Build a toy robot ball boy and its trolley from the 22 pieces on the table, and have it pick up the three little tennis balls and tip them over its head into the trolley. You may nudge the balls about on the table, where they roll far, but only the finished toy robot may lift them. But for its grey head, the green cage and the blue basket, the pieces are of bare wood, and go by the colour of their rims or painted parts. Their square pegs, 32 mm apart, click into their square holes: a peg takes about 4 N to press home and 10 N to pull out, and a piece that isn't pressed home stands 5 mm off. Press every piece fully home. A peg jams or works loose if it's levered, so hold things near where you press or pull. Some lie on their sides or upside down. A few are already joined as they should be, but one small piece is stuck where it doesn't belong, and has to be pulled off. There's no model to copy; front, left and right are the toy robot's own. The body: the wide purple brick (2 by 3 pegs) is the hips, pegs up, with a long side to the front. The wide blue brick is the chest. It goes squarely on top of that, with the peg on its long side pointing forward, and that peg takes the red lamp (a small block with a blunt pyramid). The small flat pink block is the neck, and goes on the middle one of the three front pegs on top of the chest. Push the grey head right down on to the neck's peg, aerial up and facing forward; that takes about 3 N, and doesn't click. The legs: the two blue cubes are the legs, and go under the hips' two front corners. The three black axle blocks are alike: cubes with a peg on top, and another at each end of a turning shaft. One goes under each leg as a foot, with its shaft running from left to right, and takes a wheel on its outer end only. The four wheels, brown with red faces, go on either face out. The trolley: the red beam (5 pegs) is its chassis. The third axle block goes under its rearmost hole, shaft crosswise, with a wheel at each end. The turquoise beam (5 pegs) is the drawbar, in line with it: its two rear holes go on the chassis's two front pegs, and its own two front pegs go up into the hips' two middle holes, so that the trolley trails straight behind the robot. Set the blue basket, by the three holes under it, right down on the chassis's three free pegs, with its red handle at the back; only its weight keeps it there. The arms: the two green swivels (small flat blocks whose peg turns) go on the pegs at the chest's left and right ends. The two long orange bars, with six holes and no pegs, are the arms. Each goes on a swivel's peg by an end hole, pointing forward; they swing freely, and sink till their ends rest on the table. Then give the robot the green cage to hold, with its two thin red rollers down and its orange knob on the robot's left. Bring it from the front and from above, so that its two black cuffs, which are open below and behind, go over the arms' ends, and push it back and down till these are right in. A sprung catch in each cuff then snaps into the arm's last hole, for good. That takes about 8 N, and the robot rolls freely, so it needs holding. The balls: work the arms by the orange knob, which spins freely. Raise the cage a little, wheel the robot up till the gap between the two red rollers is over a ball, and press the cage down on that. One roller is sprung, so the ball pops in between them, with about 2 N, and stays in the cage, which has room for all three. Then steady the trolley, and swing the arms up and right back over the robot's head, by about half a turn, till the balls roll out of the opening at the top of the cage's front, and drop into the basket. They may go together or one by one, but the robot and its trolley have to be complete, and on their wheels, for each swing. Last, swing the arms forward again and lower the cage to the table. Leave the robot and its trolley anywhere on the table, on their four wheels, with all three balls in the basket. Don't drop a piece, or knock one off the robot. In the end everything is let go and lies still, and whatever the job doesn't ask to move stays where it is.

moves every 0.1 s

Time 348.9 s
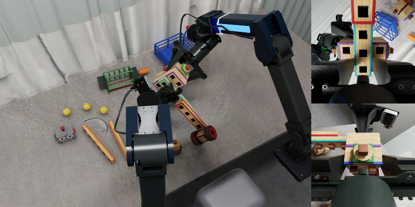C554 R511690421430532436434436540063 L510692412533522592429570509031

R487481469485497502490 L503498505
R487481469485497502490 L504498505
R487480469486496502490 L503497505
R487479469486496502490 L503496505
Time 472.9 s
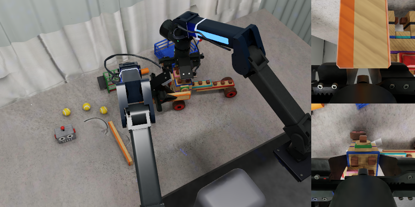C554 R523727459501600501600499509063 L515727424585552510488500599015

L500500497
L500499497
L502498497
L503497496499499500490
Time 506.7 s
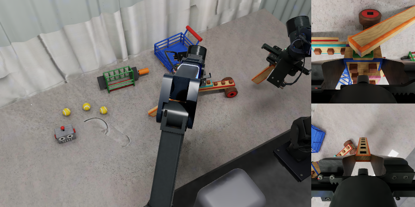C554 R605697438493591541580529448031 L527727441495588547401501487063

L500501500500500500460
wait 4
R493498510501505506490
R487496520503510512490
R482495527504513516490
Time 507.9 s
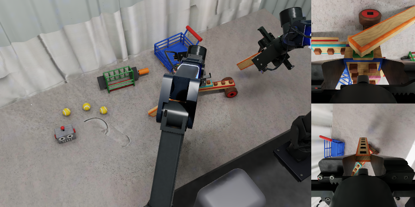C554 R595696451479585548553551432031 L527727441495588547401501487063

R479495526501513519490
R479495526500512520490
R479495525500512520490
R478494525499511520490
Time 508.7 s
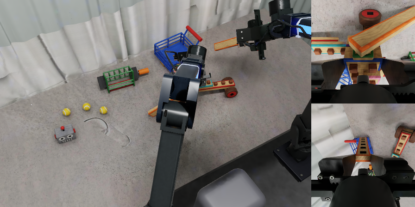C554 R580695468458573554504561420031 L527727441495588547401501487063

R477495522496509521490
R476496521495509521490
R477496521495508521490
R477496519494507521490
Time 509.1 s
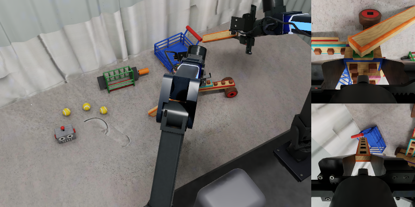C554 R572695476448566554480553417031 L527727441495588547401501487063

R477496518494507521490
R476497517493506521490
R477498517492505521490
R477498516491504521490
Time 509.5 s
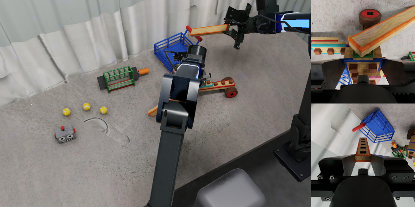C554 R563696482437557553462537415031 L527727441495588547401501487063

R477498515491504521490
R477499513490504520490
R478499513490503520490
R478500512489502520490
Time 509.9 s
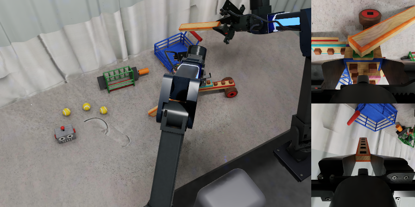C554 R554696486428548550450514414031 L527727441495588547401501487063

R478501511489502520490
R478501509488501519490
R479501508488500518490
R480502506487500518490
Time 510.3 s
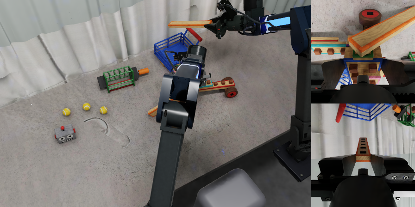C554 R546697490419539545448489415031 L527727441495588547401501487063

R480504505486499517490
R480505504486498517490
R480505503486498517490
R481507502485497516490
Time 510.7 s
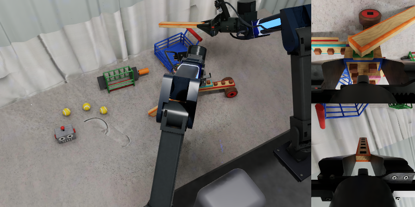C554 R538699491412529537453462420031 L527727441495588547401501487063

R481507501485497515490
R483508499484496514490
R483509498484496514490
R483510496484495513490
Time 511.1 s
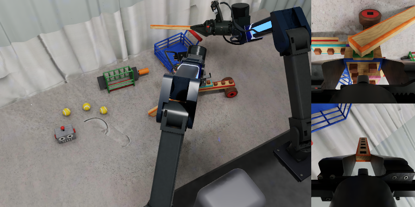C554 R532702490407521529465439430031 L527727441495588547401501487063

R484510495484494512490
R485511493483494511490
R486513493483494511490
R486514491482493510490
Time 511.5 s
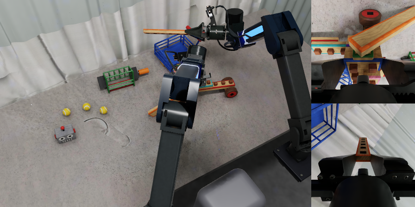C554 R526706488403513518479420445031 L527727441495588547401501487063

R487515490482492509490
R488515488482492508490
R488517487482492507490
R489518486482491506490
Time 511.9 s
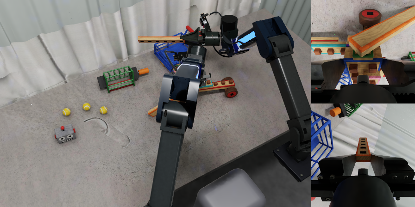C554 R522711484400507506491407465031 L527727441495588547401501487063

R490518485482491506490
R492519484482491504490
R492520482482490503490
R493521481483490502490
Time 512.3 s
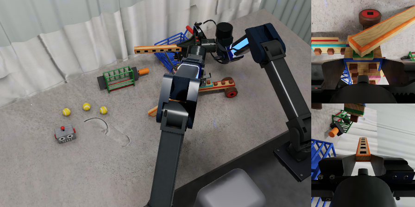C554 R519717479400503494498401488031 L527727441495588547401501487063

R495520481484491502490
R498514486489494501490
R499509487494496501490
R500507488496497500490
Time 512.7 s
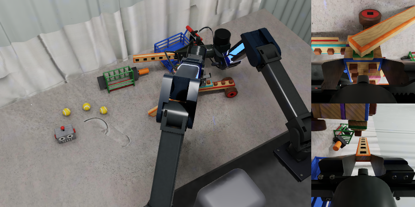C554 R518721475401500486500400502031 L527727441495588547401501487063

R500510487496497500490
R500509489497498500490
R501506491
R502505491
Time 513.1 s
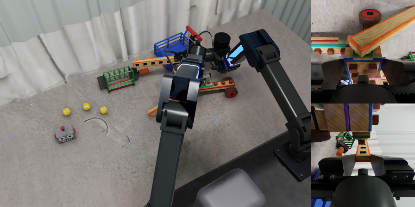C554 R518723471401500484499400507031 L527727441495588547401501487063

R502503491
R501500491501499501490
R500499493
R501499495
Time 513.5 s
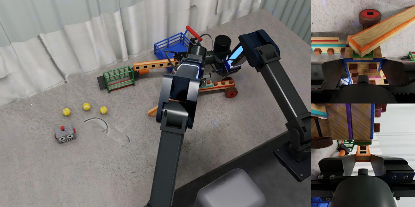C554 R519723468401499484499400508031 L527727441495588547401501487063

R501500498
hold
hold
hold
hold
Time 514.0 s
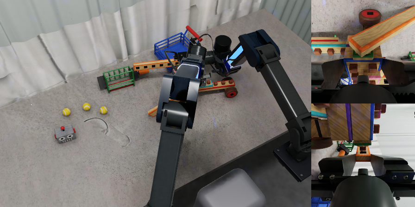C554 R519723468401499483500400507031 L527727441495588547401501487063

hold
hold
hold
R502500499
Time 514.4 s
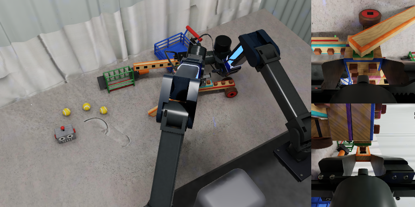C554 R519723468401499483500400506031 L527727441495588547401501487063

R503499499
R502498498
R501496498
R500497498
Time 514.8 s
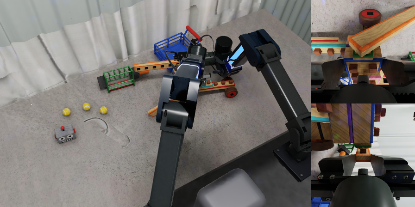C554 R520723467401499483500400507031 L527727441495588547401501487063

R500498498
R500498498
R499498498
R499498498
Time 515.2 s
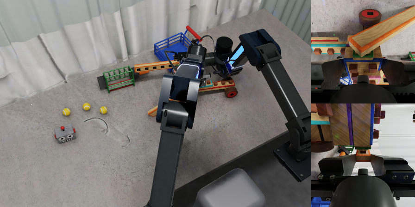C554 R520723466401499483500400507031 L527727441495588547401501487063

R499499498
R499498499
R499498499
hold
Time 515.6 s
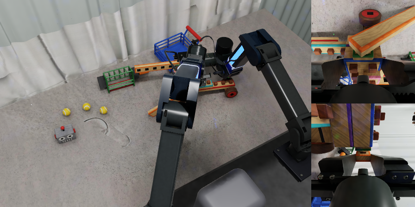C554 R520723465401499483500400507031 L527727441495588547401501487063

hold
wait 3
R499501491501496500490 L498494508504499499490
R499502482502491500490 L497488516508498499490
R500503476500487500490 L496482523512498499490
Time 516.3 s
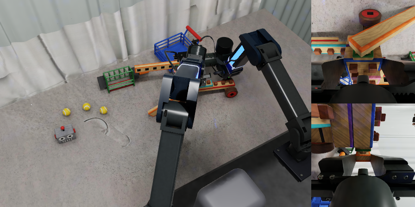C554 R520723465401499483500400505031 L527727441495588548401501488063

R502505471497484499490 L497477528514497499490
R502505468496482499490 L496474530516496499490
R502505467496482499490 L496474528515496499490
R502505463496481499490 L495470530517496499490
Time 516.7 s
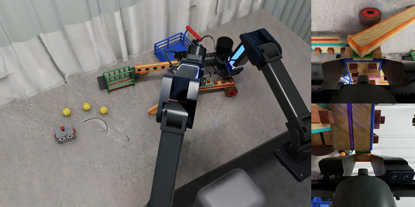C554 R520723465401500483499400506031 L527727442495587550401501488063

R502505460496480499490 L494468532518496499490
R502506457495479499490 L494466534519495499490
R502505455495478500490 L493464536520495498490
R502506453494477500490 L493462538521495498490
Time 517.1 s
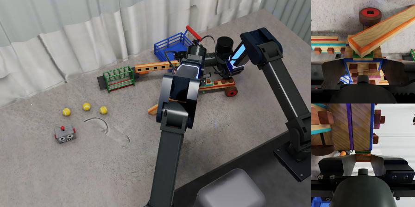C554 R521723466401500485499400506031 L527727443495586550401501488063

R502505452495476500490 L492462538521494498490
R501506451497476500490 L492460539521494498490
R500506449498476501490 L491459540522494498490
R501506449498474501490 L491459540522494498490
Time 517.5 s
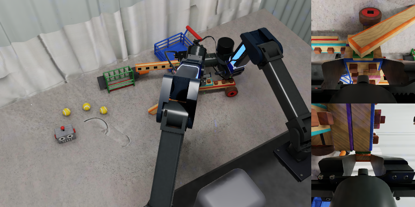C554 R521723466401500487499400506031 L527727443495586550401501489063

R501506450497472500490 L491459539522493498490
R501506449497472500490 L491459539521493498490
R502506448497472500490 L492459538521493498490
R502506448496473500490 L492460538521494498490
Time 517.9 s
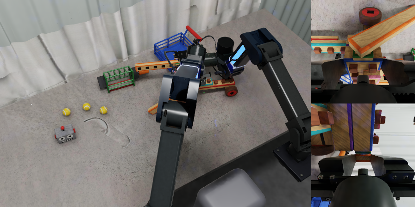C554 R521723466401500487499400505031 L527727443496586551401501489063

R502506448496473500490 L492460538521494498490
R502506448496473500490 L492459538521493498490
R501506448496472500490 L492459537521493498490
R501506448496472500490 L491459537521493498490
R501506448496473500490 L492459538521493498490
R502506448496473500490 L492460537521493498490
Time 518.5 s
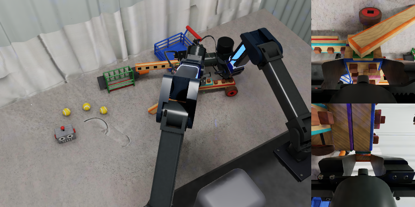C554 R521723466401500487499400505031 L527727443496586551401501489063

R502506448496473500490 L492459537521493498490
R501506453497476500490 L493464533518494499490
R501505459497479500490 L493469528515495499490
R501505465497482500490 L494473523513495499490
R500504470497484500490 L495477518510496499490
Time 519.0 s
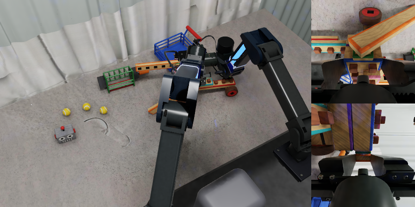C554 R521723466401500487499400505031 L527727443496586551401501489063

R500503476498487500490 L496481513508496499490
R500504481498490500490 L497486509505497499490
R500504485498493500490 L498489505503497500490
R500503489498495500490 L498492501501498500490
R500503492498496500490 L498494500500498500490
R499502494499497500490 L498496498499498500490
R499502497499498500490 L498497496498498500490
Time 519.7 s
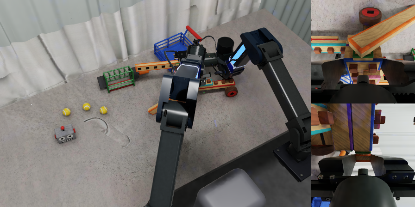C554 R521723466401500487499400506031 L527727443496586550401501489063

R500502500499500500490 L498499494497498500490
R500502502500501500490 L499502492496498500490
R500502503 L499502492496499500490
R499502501500501494490 L500502493497499500490
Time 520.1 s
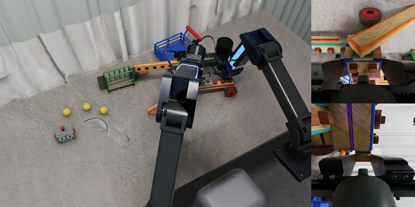C554 R520723466401501486498400505031 L526727443495587550401501488063

R499502500501501487490 L501501493497499500490
R499503500502500484490 L501501493497499500490
R500504500503500483490 L501501493
R501504501504500483490 L501501493
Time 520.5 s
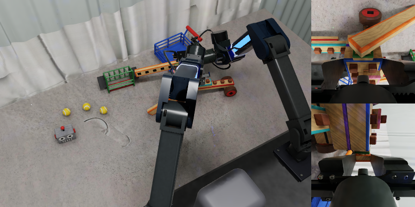C554 R519723465403520487479402504031 L526727443495587549401501488063

R501504501503500483490 L501501494
R502504501503500483490 L501501495
R502504501503501483490 L501501495
R503504502503501483490 L501501496
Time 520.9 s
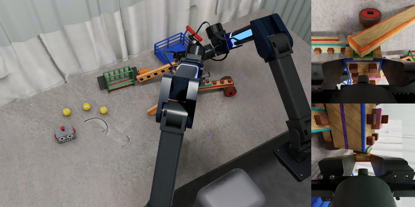C554 R518724465409540487460409501031 L526727442494587549401501487063

R503504503503501482490 L501501497
R504504503503502482490 L501501498
R504504503503502482490 L501500498
R504504504502501488490 L501500498
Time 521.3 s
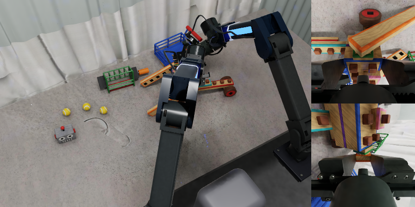C554 R518724464419557488442418498031 L526727442494588548401501486063

R504503504501501494490
R504503505501502498490
R504503505
R504503505
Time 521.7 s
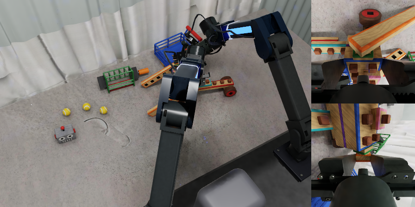C554 R518724464420559488441420497031 L526727441494588548401501486063

R504503505
R503502505
R503502505
R503502505
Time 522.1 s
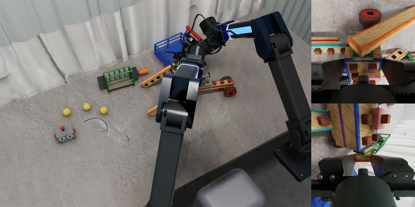C554 R518724464420559488441420498031 L526727441494588548401501486063

R503502504
R503502504
R503502504501501499515 L501500500500501500515
R502502504502501499515 L500500500500501500515
R502502504501501499513 L500500501500500500513
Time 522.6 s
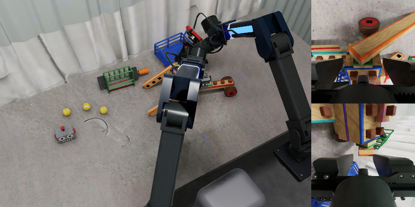C554 R520725468421561493439421497045 L527728438495590543401500489076

R496500492497498501500 L498494511505498499500
R494499488496497501500 L497494511505498499500
R495498490497497502500 L496497507503498500500
R496498494498498502500 L497499504
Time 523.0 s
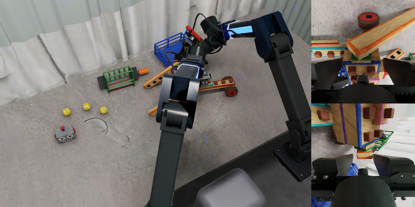C554 R519725466421561491439421498045 L527727440495588546401501488077

R499498497 L499487497
R501499498 L501476490
R502499499 L499465494503499500500
R502498500 L498461500504500500500
